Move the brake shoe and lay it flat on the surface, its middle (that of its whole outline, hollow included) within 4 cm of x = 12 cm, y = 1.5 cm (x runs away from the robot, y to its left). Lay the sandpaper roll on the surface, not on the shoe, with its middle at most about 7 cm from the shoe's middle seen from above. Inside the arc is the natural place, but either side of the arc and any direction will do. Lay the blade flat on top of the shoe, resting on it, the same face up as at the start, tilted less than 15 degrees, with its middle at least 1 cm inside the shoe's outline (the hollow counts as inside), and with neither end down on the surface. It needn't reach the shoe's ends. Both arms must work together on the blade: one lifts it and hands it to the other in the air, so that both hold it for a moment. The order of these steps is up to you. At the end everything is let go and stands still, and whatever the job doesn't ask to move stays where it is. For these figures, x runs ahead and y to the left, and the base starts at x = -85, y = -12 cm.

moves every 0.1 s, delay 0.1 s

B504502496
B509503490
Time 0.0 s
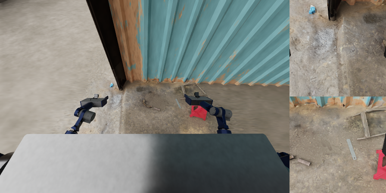C558 R598683367502565576600501497086e597635235 L405686365503568574600497499086e398635237 E500558

B513505484
B516506482
B517507480
B517507480
B517507480
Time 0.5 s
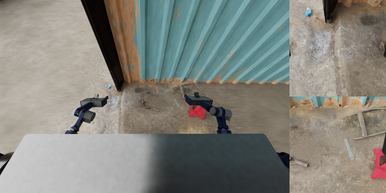C558 R598683367502565576600501497086e597635235 L405686365503568574600497499086e398635235 E500558

B517507480
B517507480
B517507480
B517507480
B517507480
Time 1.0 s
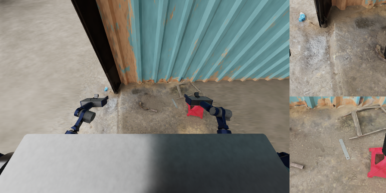C558 R598683367502565576600501497086e597635235 L405686365503568574600497499086e398635235 E500558

B517507480
B517507480
B517507480
B517507480
B517507480
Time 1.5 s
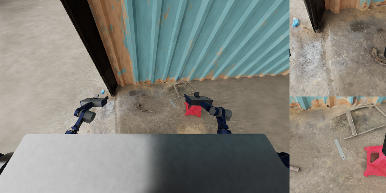C558 R598683367502565576600501497086e597635235 L405686365503568574600497499086e398635235 E500558

B517507480
B517507480
B517507480
B517507480
B517507480
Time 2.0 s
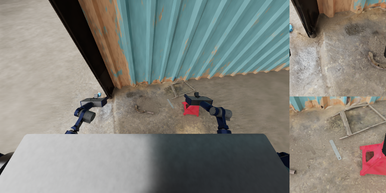C558 R598683367502565576600501497086e597635235 L405686365503568574600497499086e398635235 E500558

B517507480
B517507480
B517507480
B517507480
B517507480
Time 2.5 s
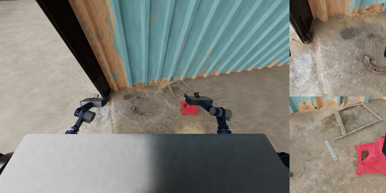C558 R598683367502565576600501497086e597635235 L405686365503568574600497499086e398635235 E500558

B517507480
B517507480
B517507480
B517507480
B517507480
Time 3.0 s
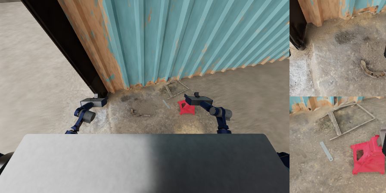C558 R598683367502565576600501497086e597635235 L405686365503568574600497499086e398635235 E500558

B516507480
B516507480
B516507480
B517507480
B517507480
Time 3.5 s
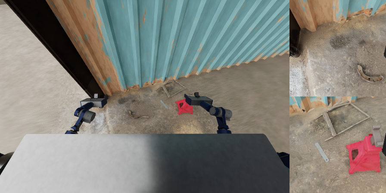C558 R598683367502565576600501497086e597635235 L405686365503568574600497499086e398635235 E500558

B517507480
B517507480
B517507480
B517507480
B517507480
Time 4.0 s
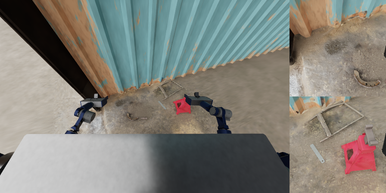C558 R598683367502565576600501497086e597635235 L405686365503568574600497499086e398635235 E500558

B517507480
B517507480
B517507479
B517506480
B517506480
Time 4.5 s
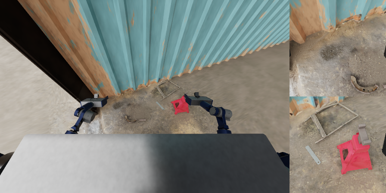C558 R598683367502565576600501497086e597635235 L405686365503568574600497499086e398635235 E500558

B517506480
B517506480
B517506480
B517505480
B517505480
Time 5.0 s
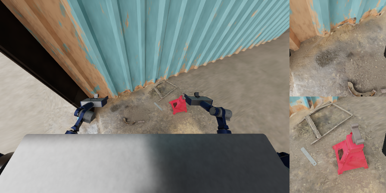C558 R598683367502565576600501497086e597635235 L405686365503568574600497499086e398635235 E500558

B517505480
B517505480
B518506480
B518506480
B518506480
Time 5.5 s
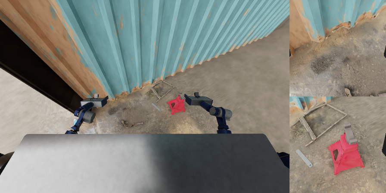C558 R598683367502565576600501497086e597635235 L405686365503568574600497499086e398635235 E500558

B518505480
B517505480
B517505480
B517505480
B517505480
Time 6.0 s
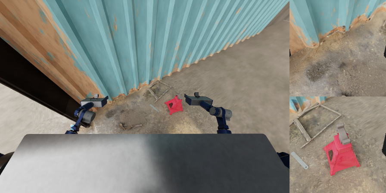C558 R598683367502565576600501497086e597635235 L405686365503568574600497499086e398635235 E500558

B518505480
B518506480
B518506480
B518506480
B513504485
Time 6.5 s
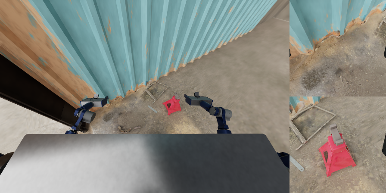C558 R598683367502565576600501497086e598635235 L405686365503568574600497499086e398635234 E500558

B508502491
hold
hold
hold
hold
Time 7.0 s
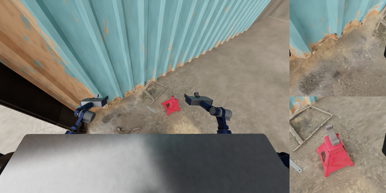C558 R598683367502565576600501497086e601634236 L405686365503568574600497499086e394634236 E500558

R491504495499492499500 L505504492497508502500
R482509490497483499500 L510507484495516503500
R475513485496476499500 L512510477493521503500
R469516482495471498500 L515513472491525503500
R467516480495470498500 L515513471491527503500
R468516480495469498500 L515512471492527504500
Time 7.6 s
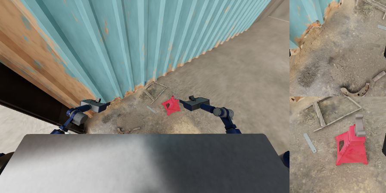C558 R582690358471571564591500542086e620629240 L413692352526578557591499459086e372627240 E500558

R467517480495469498500 L515512472492527505500
R467514482496469497500 L514512472492527506500
R467515481496469496500 L514511472493526506500
R466515481496470496500 L516512472494526506500
R467516482497470496500 L516512472495526507500
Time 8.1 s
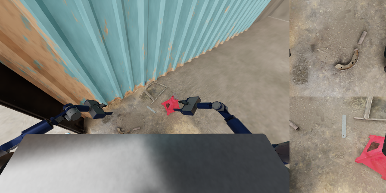C558 R565700347447579532551499586086e626622256 L422698337540587529559500419086e355615254 E500558

R466515481498469496500 L515511473495527508500
R465515481498469495500 L515511473496527509500
R466515482499470495500 L514511474498526509500
R472511485500475496500 L513510477498522507500
R478509488500480497500 L511507482499518506500
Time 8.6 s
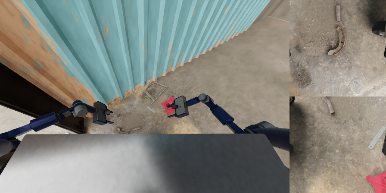C558 R549707338445584501502500600086e615620272 L429704323535594506518499402086e356612265 E500558

R487504494500490499500 L507504491500510503500
R495500499 L502501498e505505497
Le503505495
hold
hold
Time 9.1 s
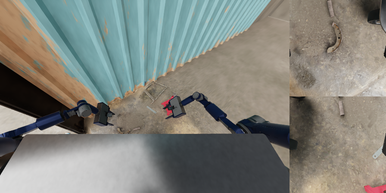C558 R543709335447584494488500599086e609619277 L431706320531595502506500400086e360614267 E500558

hold
hold
R500507501e500507501 L500507500e500508500
R500514500e500514501 L500514500e500514500
R500518500e500517500 L500518500e501518500
R500518500e500517500 L500517500e500518500
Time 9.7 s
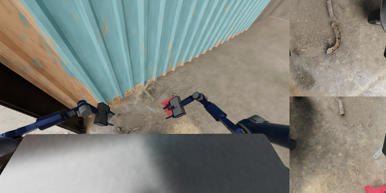C558 R543709335447584494488500599086e609619277 L431705320531595502505500400086e360613267 E500558

R500517500e500518500 L500517500e500518500
R500517500e500518500 L500518500e500518500
R500518500e500518500 L500518500e500518500
R500518500e500518500 L500518500e500518500
R500518500e500517500 L500518500e500518500
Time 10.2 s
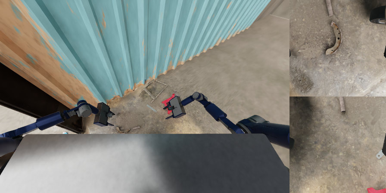C558 R543709335447584493488500599086e609619277 L431706320531595502505500400086e360613267 E500558

R501518500e500517500 L500518500e500518500
R500517500e500518500 L500518500e500518500
R500517500e499518500 L500517500e500518500
R501518500e499518500 L500517500e500518500
R500518500e500517501 L500518500e500518500
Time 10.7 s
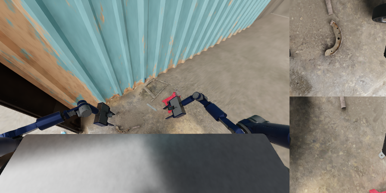C558 R544709335447585494488500599086e609619277 L431706320531595502505500400086e360613267 E500558

R500518500e500517501 L500518500e500518500
R500517501e500518500 L500518500e500518500
R500518500e500518500 L500518500e500518500
R500518500e500518500 L500518500e500518500
R500518500e500518500 L500517500e500518500
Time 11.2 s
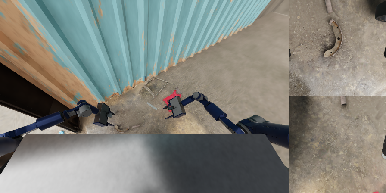C558 R544709335447584494488500599086e609619277 L431706320531595502505500400086e360613267 E500558

R500518500e500518500 L500517500e500518500
R500517500e500517500 L500518500e500518500
R500517500e500517500 L500518500e500518500
R499518500e499518500 L500518500e500518500
R500518500e499518500 L500518500e500518500
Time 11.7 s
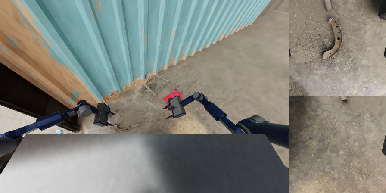C558 R544709335447584494488500599086e609619277 L431706320531595501505500400086e360613267 E500558

R500518500e500517501 L500518500e500518500
R500518500e500517501 L500517500e500518500
R500517501e500518500 L500517500e500518500
R500517500e500518500 L500518500e500518500
R500518500e500518500 L500518500e500518500
